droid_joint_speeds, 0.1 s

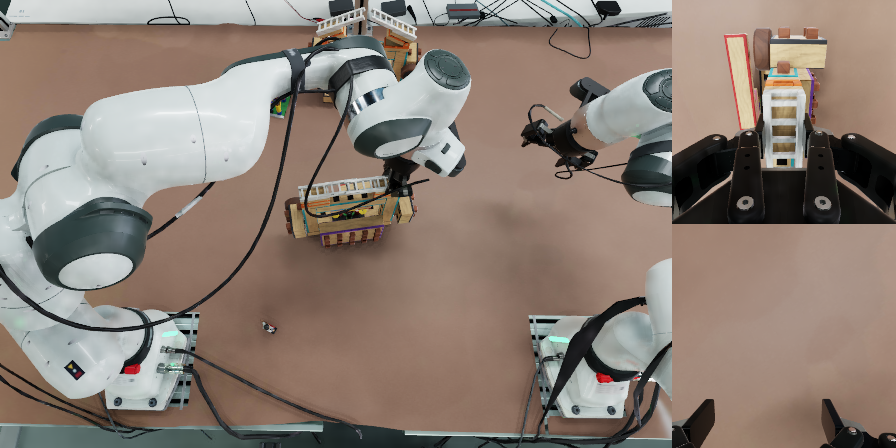R joints -92 66 109 -152 -75 112 95, 419 -410 201, 25 5 -97, -49 -86 -17, 88. L joints -42 26 -23 -88 12 106 12, 316 -46 256, -2 11 -99, -99 -17 0, 32. Camera -49 58 1044, 33 1 -95, 1 -100 -1

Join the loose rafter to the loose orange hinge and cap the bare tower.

[0.00, 0.00, 0.00, 0.00, 0.00, 0.00, 0.00, 0.00, -0.01, 0.00, 0.00, 0.06, 0.01, -0.04, 0.00, 0.43]
